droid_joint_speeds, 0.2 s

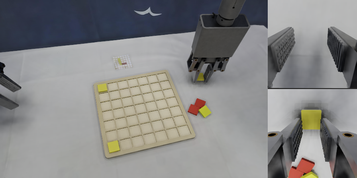R joints -42 92 85 -67 19 105 34, 549 -179 28, 5 -1 -100, -14 -99 0, 23. L joints 30 97 -111 -73 -23 123 66, 516 305 88, 0 -37 -93, -100 -5 2, 41. Camera 186 62 519, 58 -8 -81, -15 -99 -1

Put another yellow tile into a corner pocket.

[0.06, -0.01, 0.01, -0.07, 0.02, 0.14, 0.04, 0.84, 0.00, 0.00, 0.00, 0.00, 0.00, 0.00, 0.00, 0.46]
